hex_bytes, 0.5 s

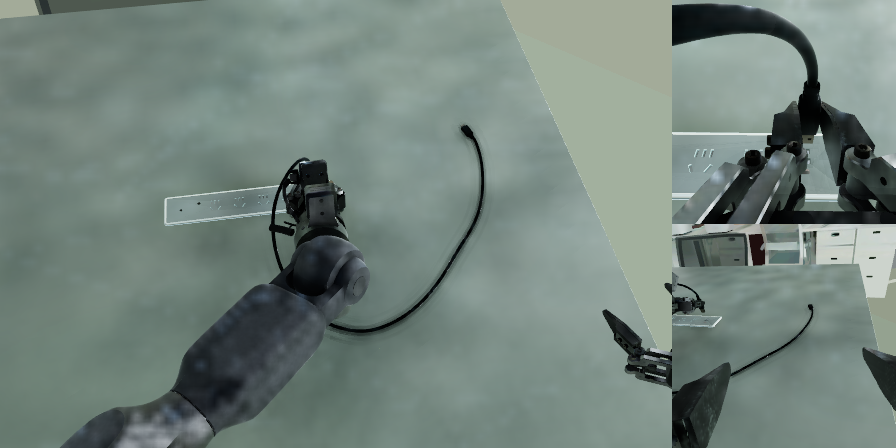R 361 682 380, -37 27 89, 92 -3 39, 88. L -45 834 709, -13 38 92, 99 0 14, 15. Camera 898, 0 81 58, 100 0 0

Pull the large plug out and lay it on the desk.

7E98189757D47868190D287B74A6ED86E7026A3FFF
